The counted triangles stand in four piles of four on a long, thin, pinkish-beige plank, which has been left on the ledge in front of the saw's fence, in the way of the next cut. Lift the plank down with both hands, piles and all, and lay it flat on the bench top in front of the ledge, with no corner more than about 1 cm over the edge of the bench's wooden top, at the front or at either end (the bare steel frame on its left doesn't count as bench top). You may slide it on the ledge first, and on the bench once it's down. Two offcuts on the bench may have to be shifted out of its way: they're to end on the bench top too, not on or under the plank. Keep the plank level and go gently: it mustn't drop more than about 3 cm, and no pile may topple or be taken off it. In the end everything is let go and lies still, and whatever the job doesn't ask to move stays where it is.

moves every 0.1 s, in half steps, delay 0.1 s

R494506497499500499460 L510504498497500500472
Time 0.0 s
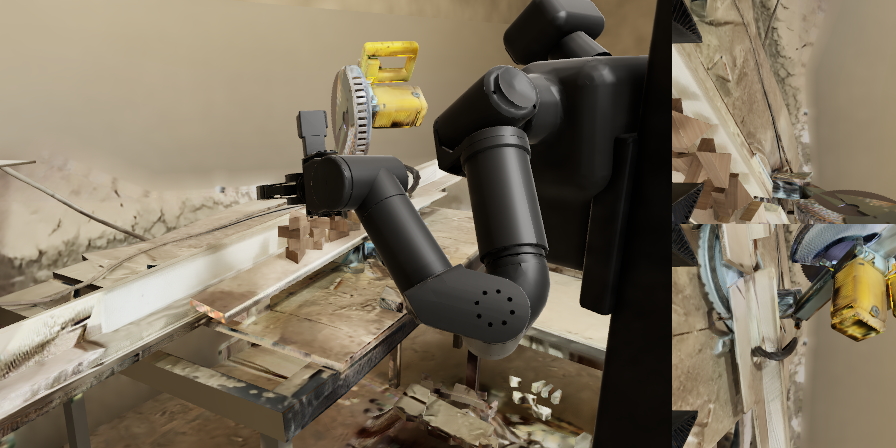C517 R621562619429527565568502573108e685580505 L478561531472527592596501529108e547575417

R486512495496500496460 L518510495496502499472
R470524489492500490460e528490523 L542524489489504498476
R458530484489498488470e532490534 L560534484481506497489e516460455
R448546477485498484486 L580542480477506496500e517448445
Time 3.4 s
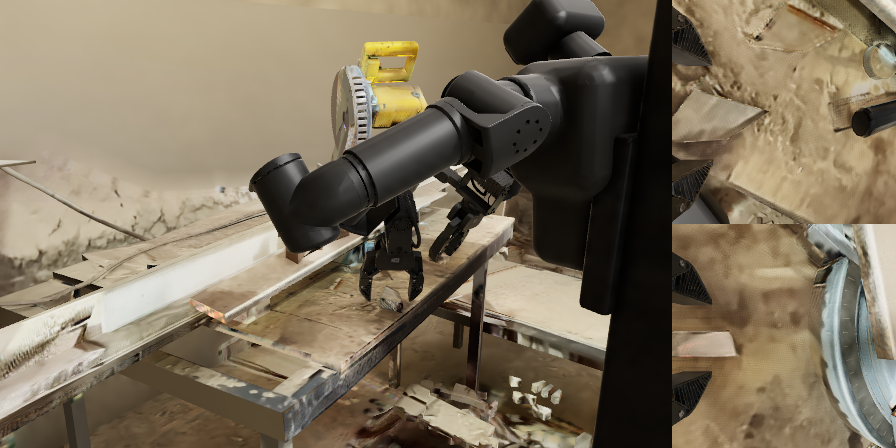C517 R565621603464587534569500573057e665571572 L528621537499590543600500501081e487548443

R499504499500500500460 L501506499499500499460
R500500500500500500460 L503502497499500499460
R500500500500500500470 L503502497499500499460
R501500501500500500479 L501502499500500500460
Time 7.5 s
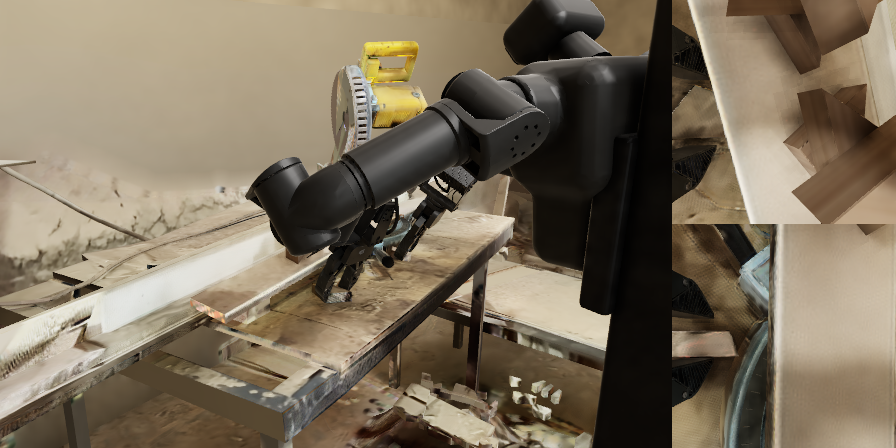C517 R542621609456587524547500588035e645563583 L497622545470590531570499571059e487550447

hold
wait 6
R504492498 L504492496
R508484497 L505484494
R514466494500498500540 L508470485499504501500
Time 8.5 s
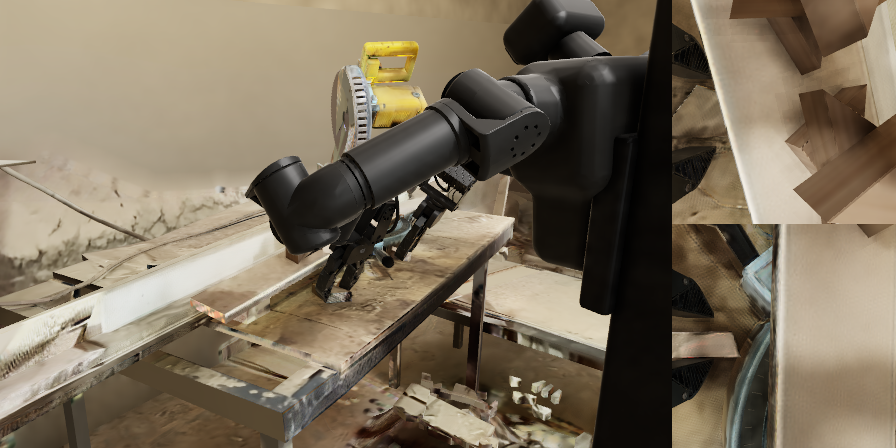C517 R542621608457587523547500588036e645562583 L498621544471591530570499571060e487549447

R519454493501494499540 L507458480499506501500
R514450496504484496540 L503450470499514504500
R510454498504476493540 L499450462499520507500
R503462500505470491532 L496454453496524510500
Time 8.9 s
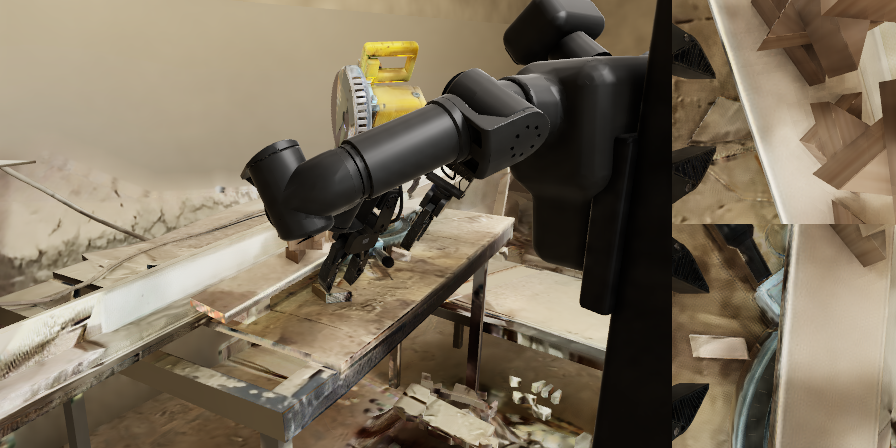C517 R545613605457588520539498592081e646559586 L500613539472591531575501566060e485541442

R500470503508468488520e482432538 L493458448495528512500
R497472503508466485508e479422538 L490460445496532510500e502404453
R498472509509464487500 L487462443495532512500
R496472507509464487500 L486464441494532513500
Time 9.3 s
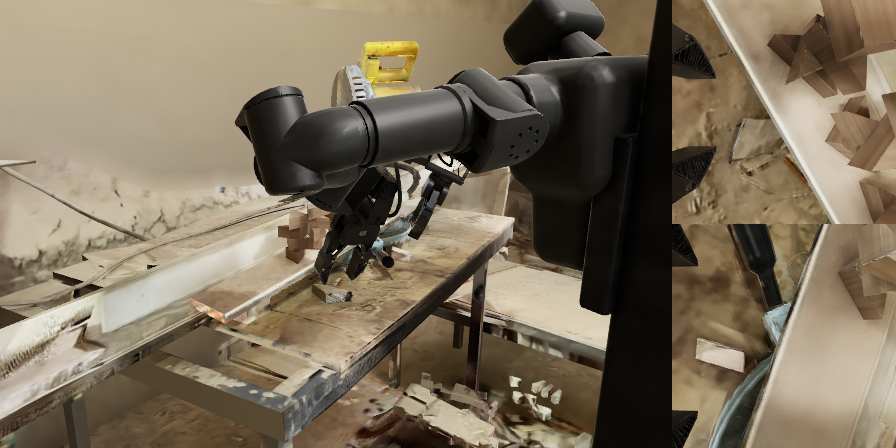C517 R545608604461591512515493599108e642547592 L499606528473590534587508548060e485523433

R494472497508464488500 L490466442493532510500
R494470497508464488500e486410525 L484462443495532512500
R497472500509464487500e487400523 L484462443494532513500
R502470510512464487500 L483466444494532513540e555426450
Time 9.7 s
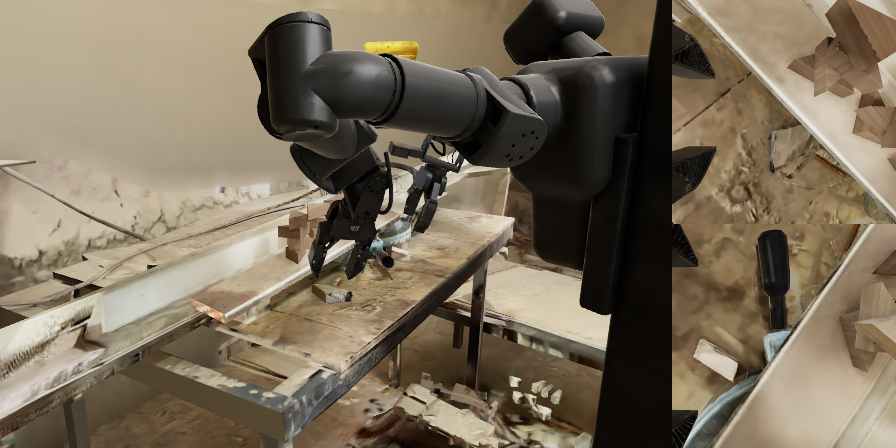C517 R544603602467594505487490599108e638533596 L497599516476590537595516526060e491504423

R499472504509464487500 L482470446495532512540e562438449
R497474500508462485500 L468476452495530512539
R497474500508462488500 L457484458493530510521
R496476502508464488500 L440496468493530510509
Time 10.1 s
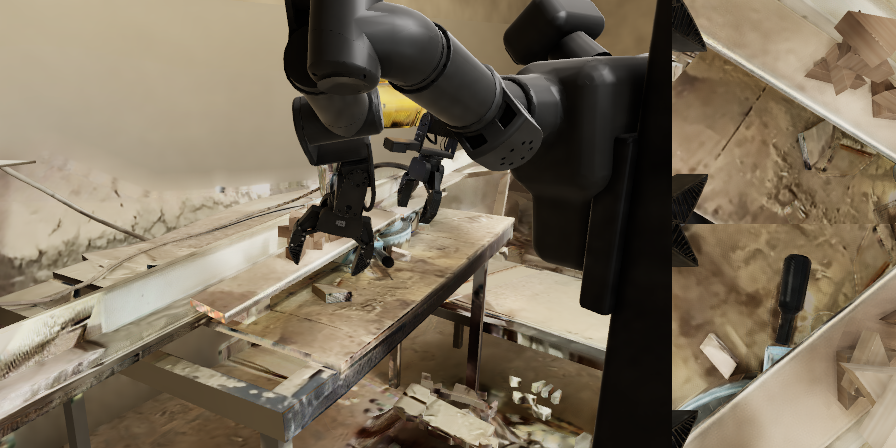C517 R544599602475597502461488591108e634517598 L493594506478590539597523501102e503491414

R495480503508464485500 L426506474493530510500
R481488510509464487500 L417514482493530510500
R473496518508464488500 L413520483493530510500
R463506523506464487500 L413524483495528509500
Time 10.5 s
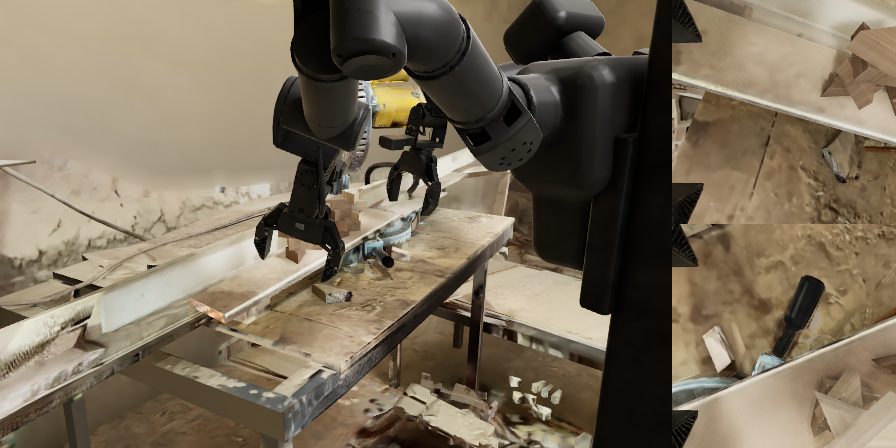C517 R541595602484599501437489577108e628507596 L478595502481590540592531476109e507488412

R455512529506464487500 L413524483493528507500
R455514526506468487500 L423524484493526507500e479522508
R462514525505474488500 L431520487495522506500e480526504
R473510516504482493500 L453514495499514504500
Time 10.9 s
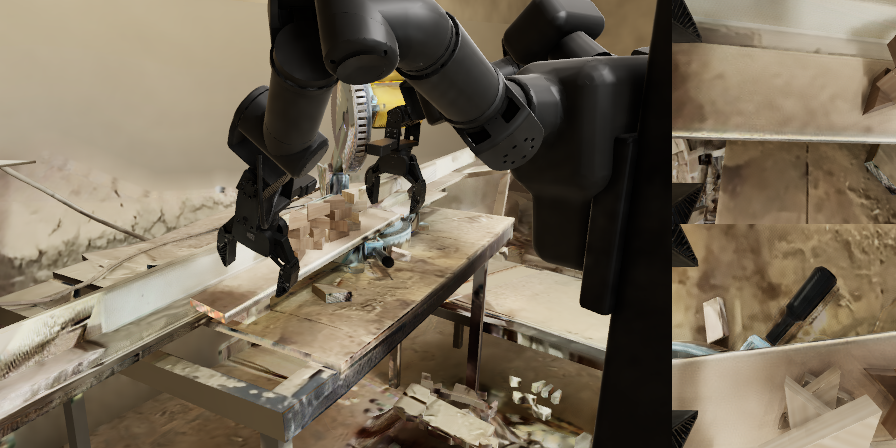C517 R532597607493600502419493558108e618505592 L461599499484590540583534456109e504489414

R485510511501488496500 L466506499499508504500
R495506503500494497500e494518500 L487506499
Re503514503 L496502502
R497502495
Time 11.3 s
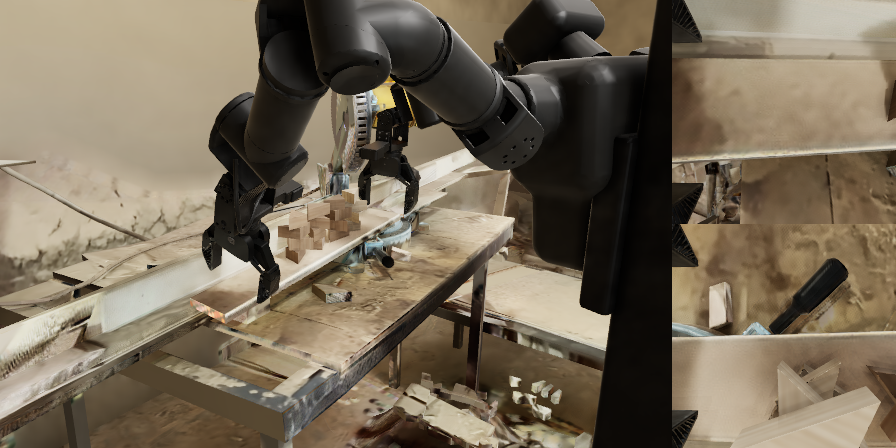C517 R529599609496600503415495552108e613507590 L456600498484590540580535451109e502492414

hold
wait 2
L495508506
L490514508
L484524512500496500500
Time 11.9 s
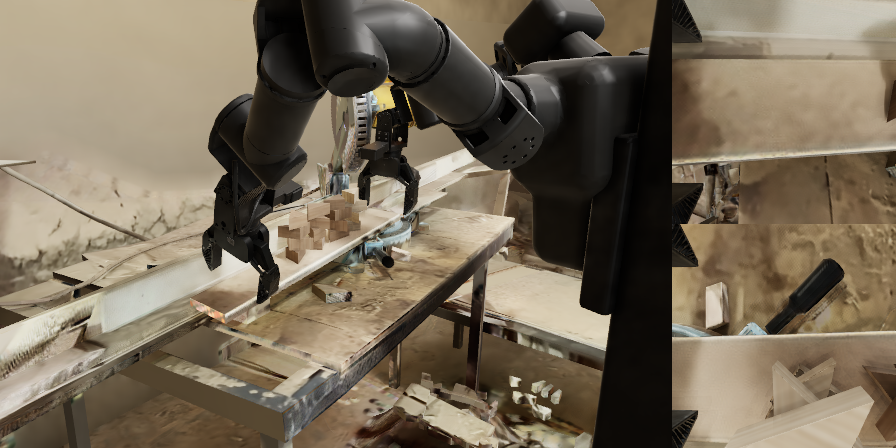C517 R529599608496600502415495552108e613508590 L455601499485590540580535451109e501493415

L477532514
L485532511
L489530503
L496528499
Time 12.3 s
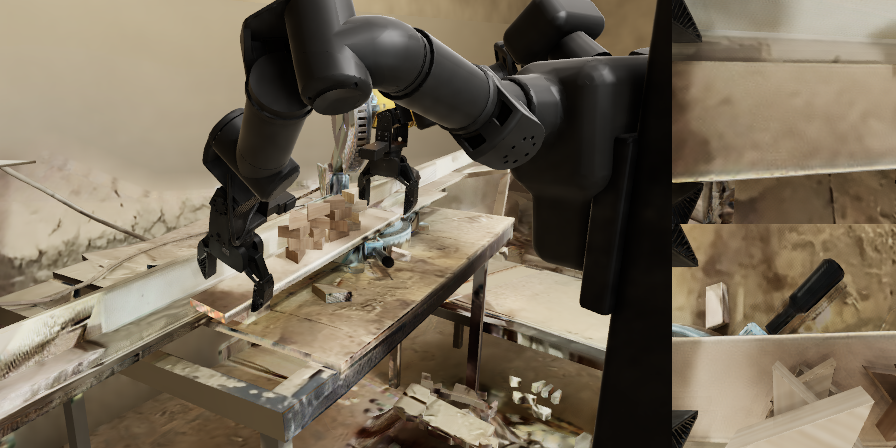C517 R529599608496600502415495552108e613508590 L452607501484590540580535452109e497497417

L497528497
L497522497
L500518497
L503508497499498499500
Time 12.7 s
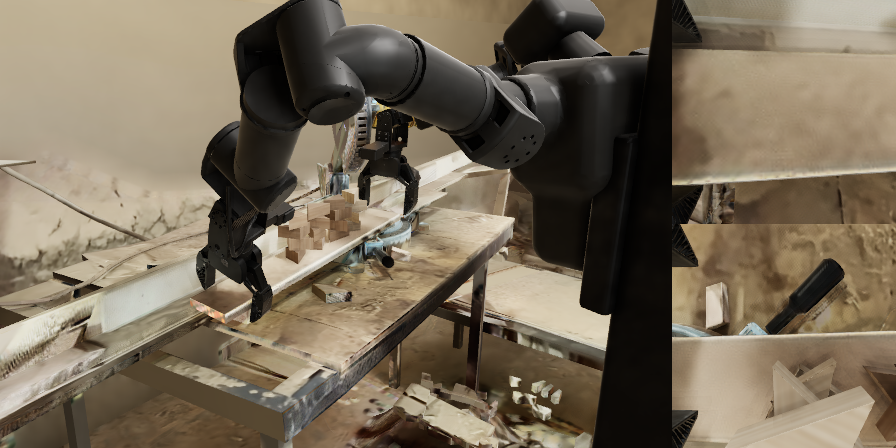C517 R529599608496600502415495552108e613508590 L451611501484590540580535452109e496500418

L504502496498498496500
L508496494494498489500
L511492494492498485500
L510488495489498479500
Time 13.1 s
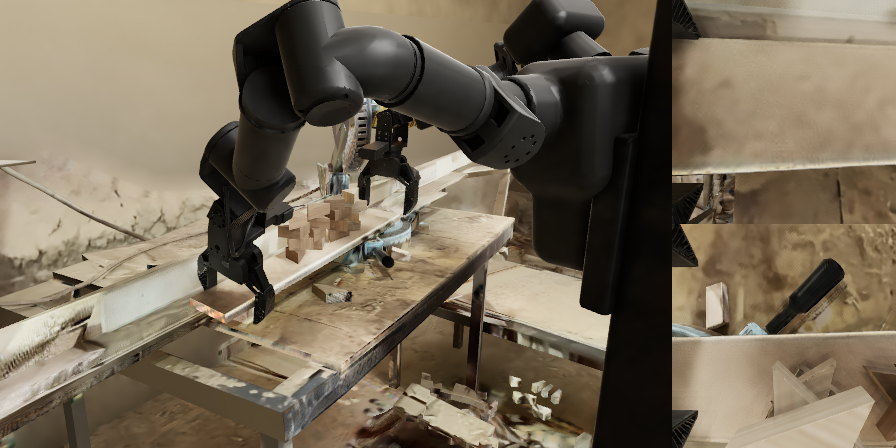C517 R529599608496600502415495552108e613508590 L453612500489592536583529452109e495501419

L514486494486500477500
L512486492486498477500
L514486494486498474500
L508490497489498479500
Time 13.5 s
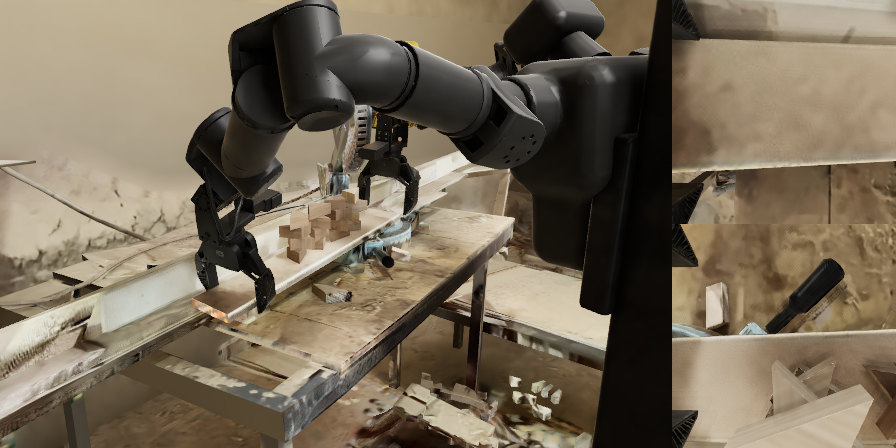C517 R529599608496600502415495552108e613508590 L456609498505596527586509450109e493502420

L504494498494498486500
L503496500497500495472
L500500500499500499472
L501502499499500499476
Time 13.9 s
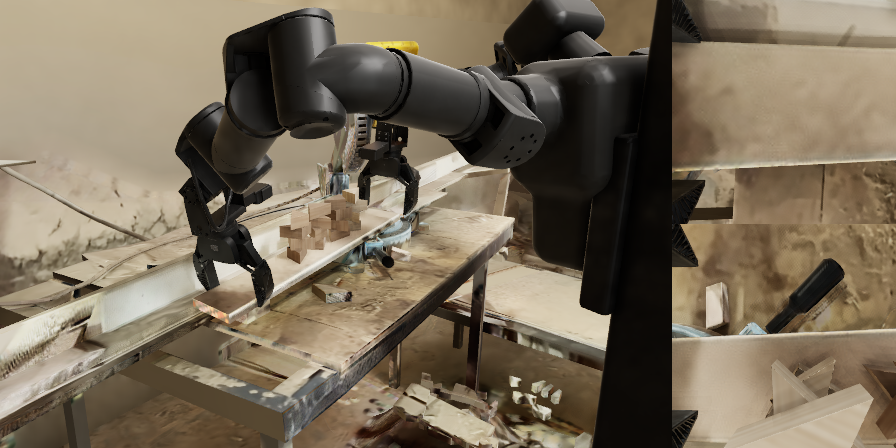C517 R529599608496600502415495552108e613508590 L457607498512597523587500451101e492504422

L505504497500500497486
L505504497499500499486
L505504497499500499486
L505504497
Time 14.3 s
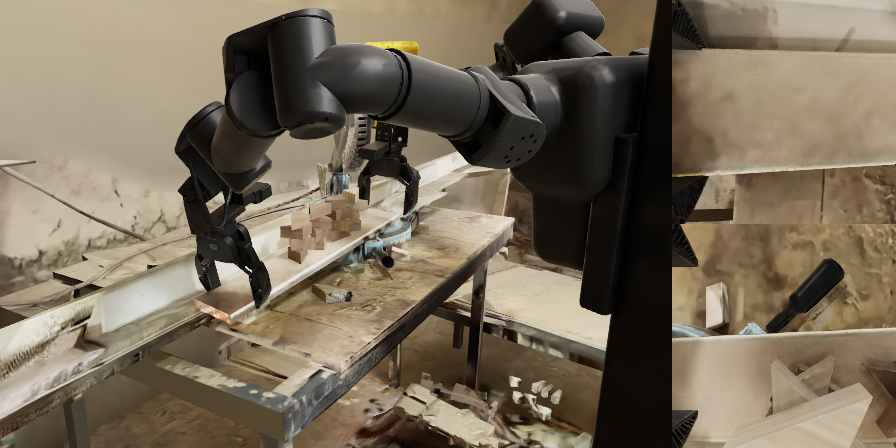C517 R529599608496600502415495552108e613508590 L456607498512597523587500451096e492504422

L507502495
L510502495499502499490
L511502494499504499490
L512502492499506499490
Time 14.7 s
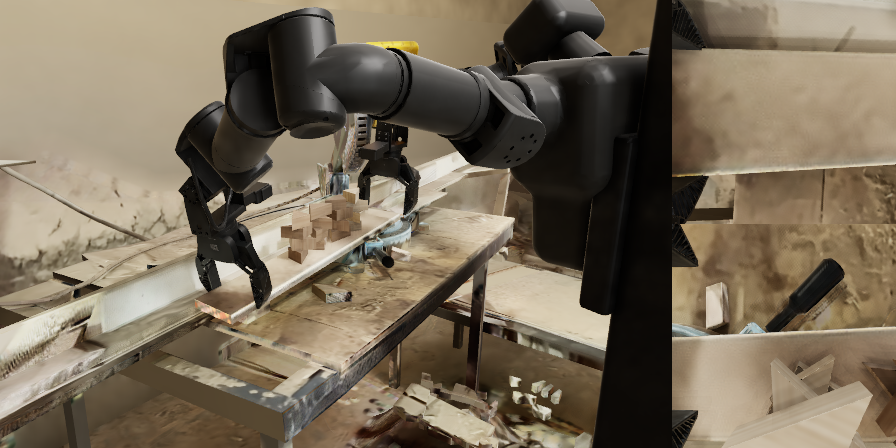C517 R529599608496600502415495552108e613508590 L457607498512597523587500451096e492504422

L515502492500508497490
L515504492500508497490
L515502492499508499490
L515502492499506499490
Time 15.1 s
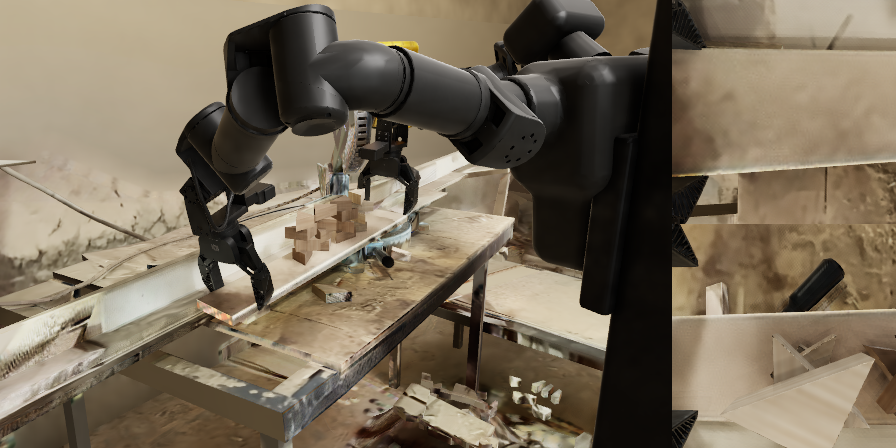C517 R529599608496600502415495552108e613508590 L458607497514597522585500447096e492503421

L515502492499506499490
L512502495
L511502497
L508502497
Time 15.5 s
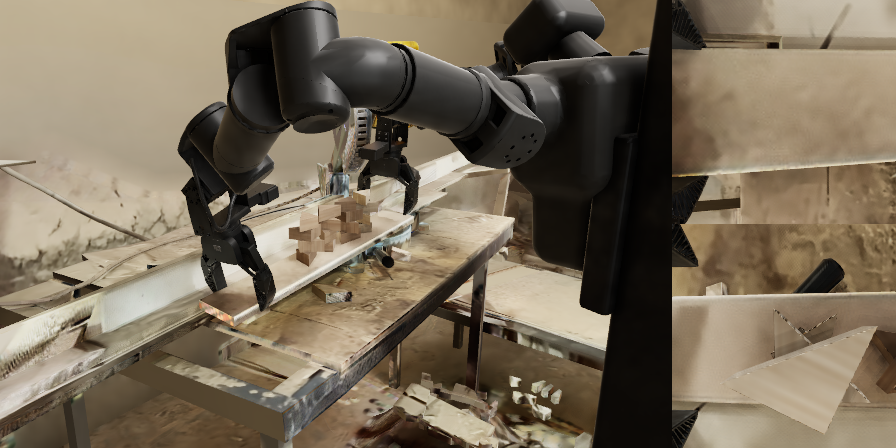C517 R529599608496600502415495552108e613508590 L459607496514597522584500445096e493503421

L507502498
L507502498
L507502498
L507504498
L507504498
L507502498
L507502498
L507502498
L507502498
L507502498
L507502498
L506502500
L506502500
R500508500 L506502500
R499518501 L506502500
R497528500 L506502500
R499534499 L506502500
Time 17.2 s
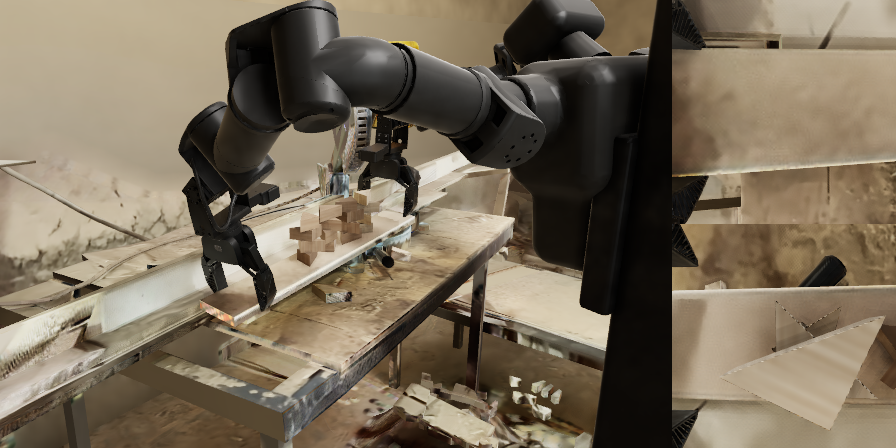C517 R529601609496600502415495552108e613510590 L460607496514597522584500445096e493502421

R500534497 L506502500
R499530499e501532501 L506502500
R499522499e503530503 L506502500
R498518493 L506502500
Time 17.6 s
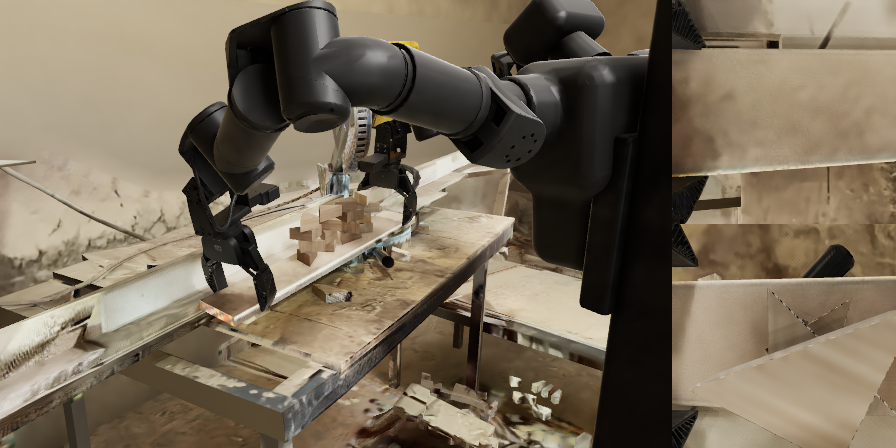C517 R529606609496600503414495552108e612514590 L460607496514597521584500445096e493502421

R500508500499502501472 L506502500
R500504500501502501472 L506502500
R500500500501500501476 L506502500
R497500497500500500485 L506502500
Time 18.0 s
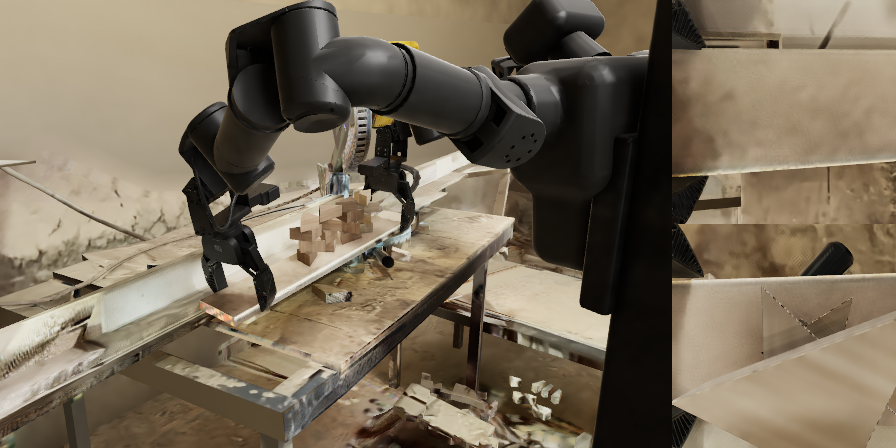C517 R529608609496600502415495553096e613516590 L460607496514597521584500445096e493502421

R497500497500500500485 L506502500
R499500499500500500485 L504502498
R499498499 L504498498
R497494497 L506496500
R497490497 L506490500
R497486500 L503486500
R496484502 L500484503
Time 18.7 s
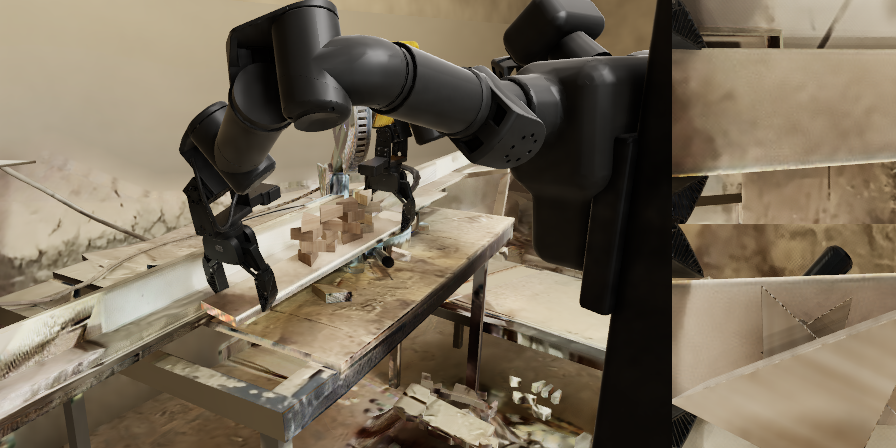C517 R529608608497600502415496553096e613516590 L460607495515597521584499445096e493502421

R493482505 L499484507
R492484506e507504504 L496486510
R492486506e507506504 L496488510
R490490505 L495488509
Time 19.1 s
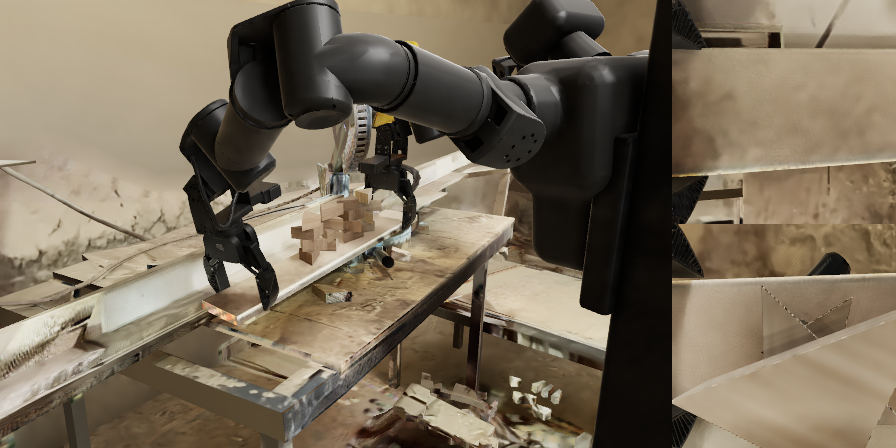C517 R530607608498600501415497552096e613516590 L461606494515597520584498445096e493501421

R490490505 L495490509
R490488505 L495490509
R492490506 L496492507
R495494503 L497494506
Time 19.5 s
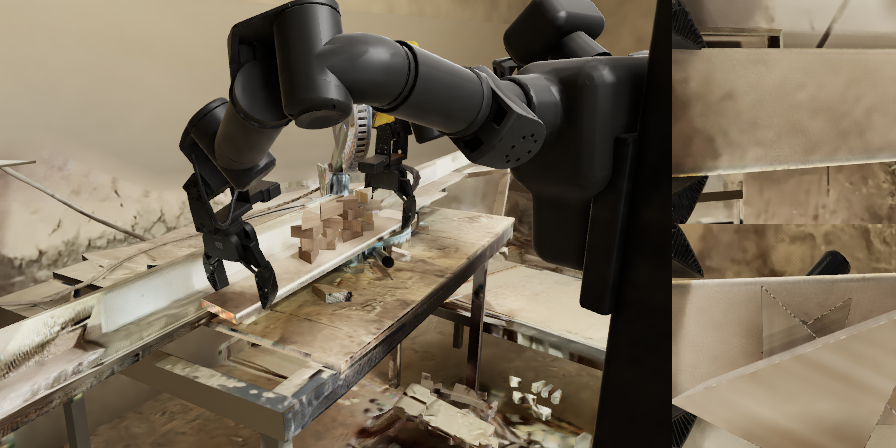C517 R530606608497600502415496553096e613516591 L460606495515597520583499445096e493501421

R496496502 L500496503
R497498500
hold
hold
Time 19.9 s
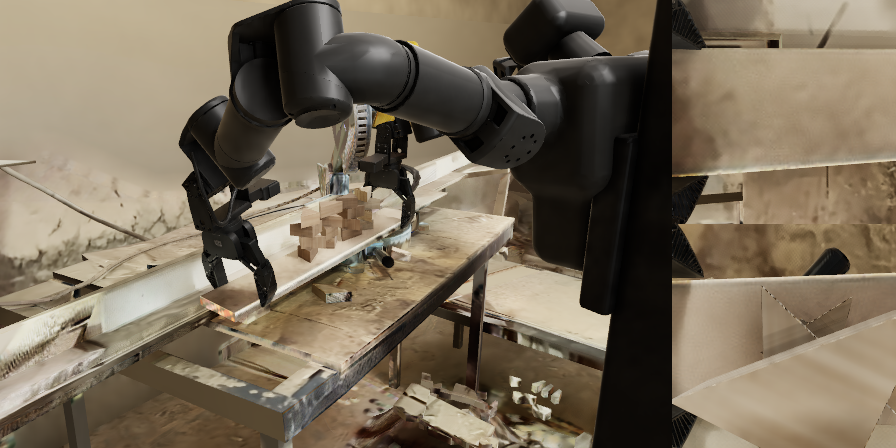C517 R529606609496600502415496553096e614516591 L460605495514597521583499445096e493501420

hold
R504498501 L507500504
R509498502 L513500504
R522500506 L526500507
R536500508 L537500509500502500490
R552500511 L553502513
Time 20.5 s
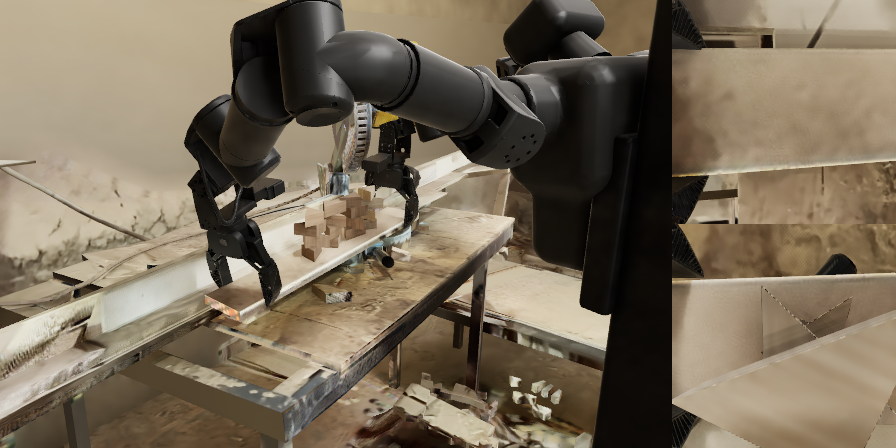C517 R532606609496600502415495553096e617516592 L463605496514597521583500445096e494500420

R560500514 L562502515
R567502515e568502523 L567502518
R569502516e570506520 L569502519
R569506513 L569504519
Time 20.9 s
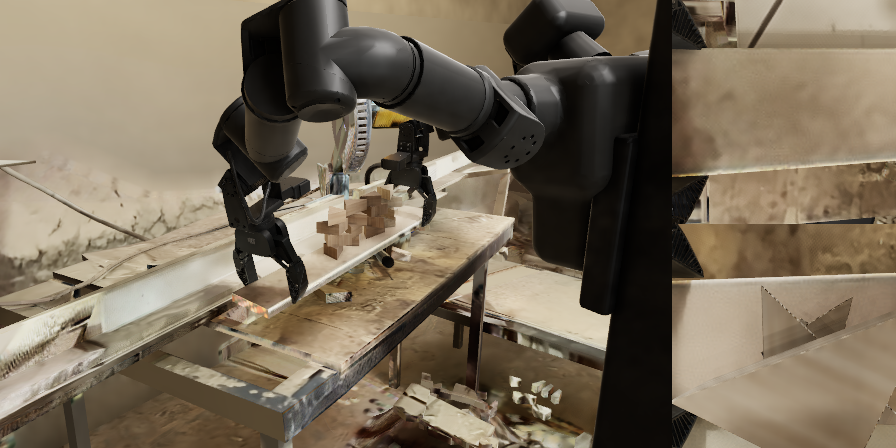C517 R544605613496600503415495553096e629515596 L475605500514597521583500444096e495499420

R572510513 L570506518500502500490
R574512516 L573510520
R576514517500502500490 L575512522
R577516519 L575514524501504499490
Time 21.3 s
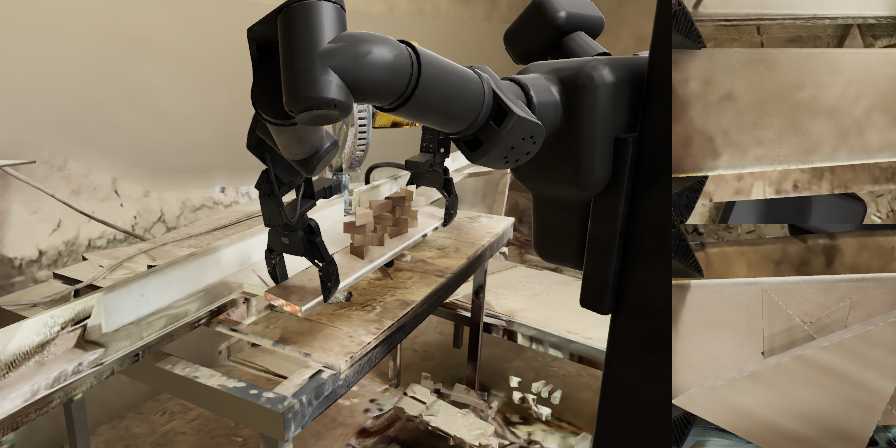C517 R558607616496600503416495553096e642515599 L488606503514597521583500444096e494501420

R579516517 L576514523e482544514
R575516519 L576516523e478550518
R572518519 L573516523
R563524516e554518494 L562520521
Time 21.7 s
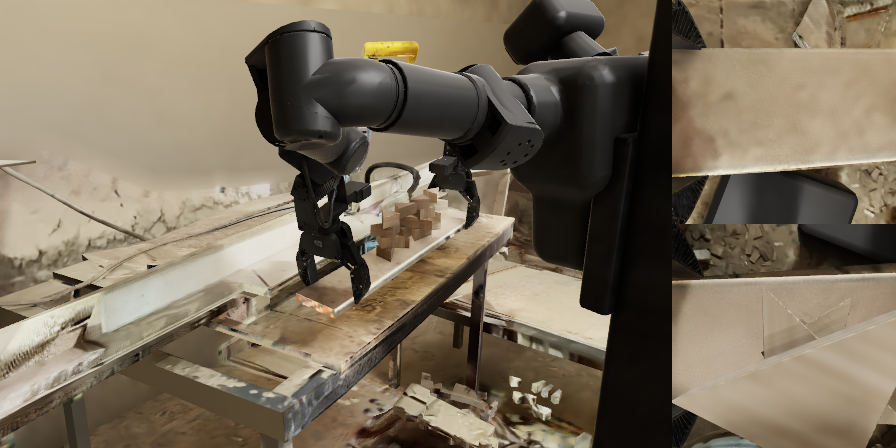C517 R573610620495600503416495554096e655515599 L502609508514597521583500444096e490509423

R553528513e544522493 L553524518
R536532511 L536528514
R526536507 L528532511
R517540505 L519536509
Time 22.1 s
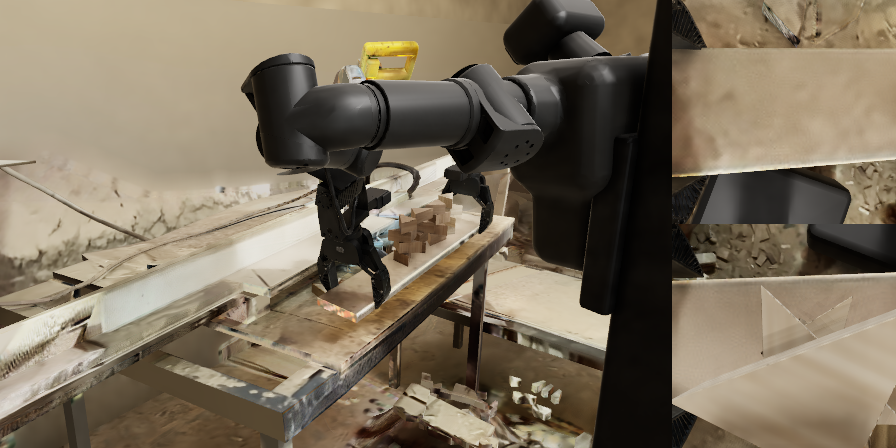C517 R582614624495600504416494554096e663518598 L511614512514597522582501443096e486517429

R514542502 L516538506
R507538501 L510536504
R504536498 L507534501
R500532497 L503530500
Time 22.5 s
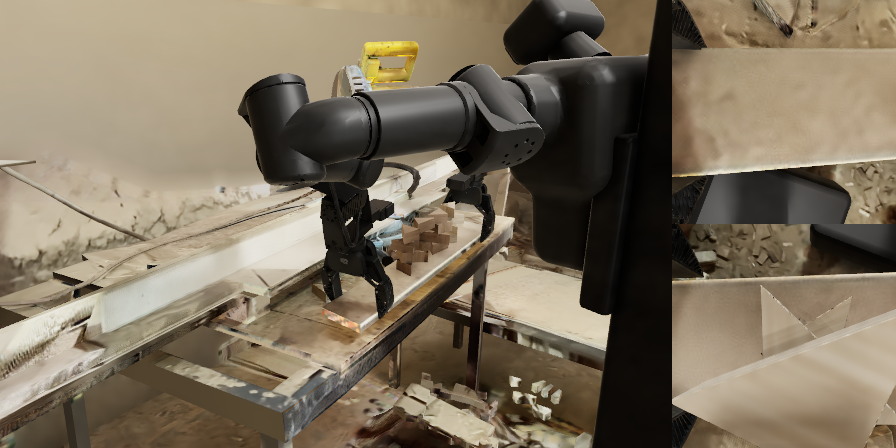C517 R583621626495600503416494554096e662520598 L512620514514596522582501443096e485523433

R497530497 L500528500
R496524499 L499524501
R496522499 L497520500
R494518497 L497516500
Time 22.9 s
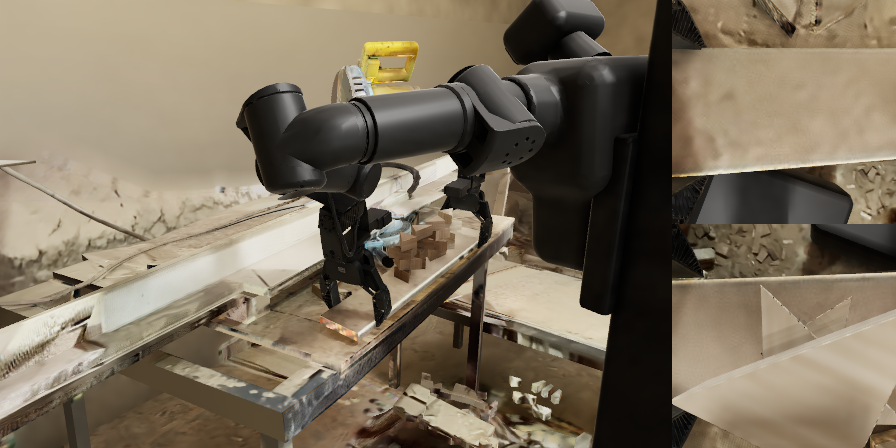C517 R582625628495600503416494554096e660522598 L511625515515596522582501443096e484525434

R494516497 L497516500
R497514497 L499514499
R500512494 L500512497
R501510493 L503510497
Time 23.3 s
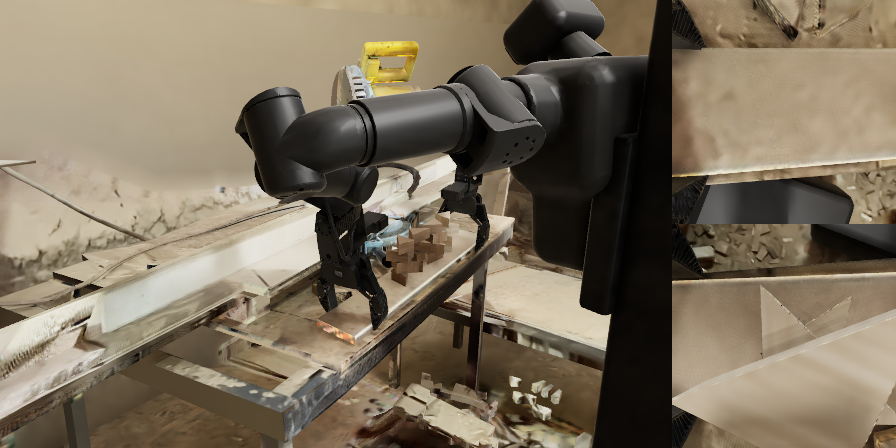C517 R581627628495600503416494554096e658524598 L510627516515596522582500443096e484527435

R501508493 L504508496
R501508493 L504506496
R501506493 L504506496
R501504493 L504506496
R501506493 L503506497
R501506493 L503504497
